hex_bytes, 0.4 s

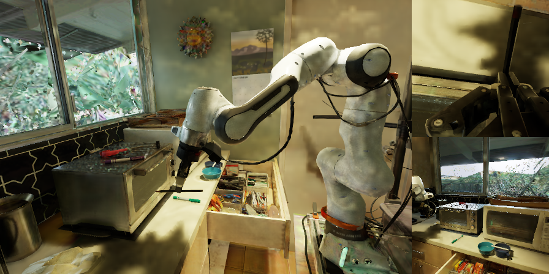R -105 323 636, -32 95 3, -6 1 -100, 7. Camera 517, -1 23 97, 100 4 0

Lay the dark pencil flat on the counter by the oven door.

82A78EA597CD801786FFF
